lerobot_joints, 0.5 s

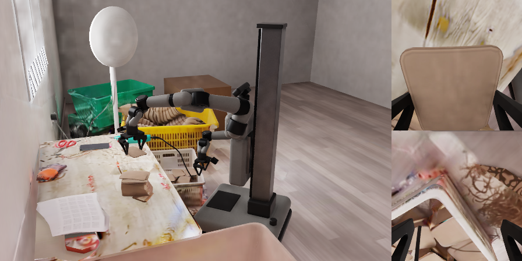R joints 8 52 -11 -126 -55 -63 -84, 343 -174 -240, -2 4 -100, 1 100 4, 89. L joints -108 49 -104 -59 45 61 -72, 449 435 127, -1 0 -100, -39 -92 0, 81. Torso joints 142. Base. Camera -533 1878 859, 38 -86 -34, -91 -41 0
{"right_j1.pos": 8.3, "right_j2.pos": 52.3, "right_j3.pos": -11.4, "right_j4.pos": -125.9, "right_j5.pos": -54.9, "right_j6.pos": -63.3, "right_j7.pos": -83.6, "right_grip.pos": 99, "left_j1.pos": -108.5, "left_j2.pos": 48.7, "left_j3.pos": -103.6, "left_j4.pos": -58.7, "left_j5.pos": 44.9, "left_j6.pos": 60.6, "left_j7.pos": -72.2, "left_grip.pos": 90, "t1.pos": 141.6, "forward.pos": 0.0, "left.pos": 0.0, "turn_left.pos": 0.0}

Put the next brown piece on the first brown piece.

{"right_j1.pos": 8.3, "right_j2.pos": 52.3, "right_j3.pos": -11.4, "right_j4.pos": -125.9, "right_j5.pos": -54.9, "right_j6.pos": -63.3, "right_j7.pos": -83.6, "right_grip.pos": 99, "left_j1.pos": -108.6, "left_j2.pos": 44.9, "left_j3.pos": -101.9, "left_j4.pos": -61.9, "left_j5.pos": 43.5, "left_j6.pos": 54.2, "left_j7.pos": -72.1, "left_grip.pos": 84, "t1.pos": 141.6, "forward.pos": 0.0, "left.pos": 0.0, "turn_left.pos": 0.0}
